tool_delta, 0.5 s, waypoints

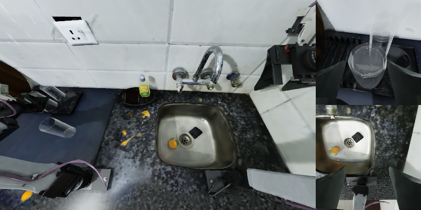R 360 247 216, 1 90 43, 100 0 -2, 87. L -637 446 301, -12 20 97, 99 2 12, 86. Camera 543, 0 86 51, 100 0 0

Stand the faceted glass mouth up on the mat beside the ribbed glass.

R500500500500500500500 L481501513499496495501
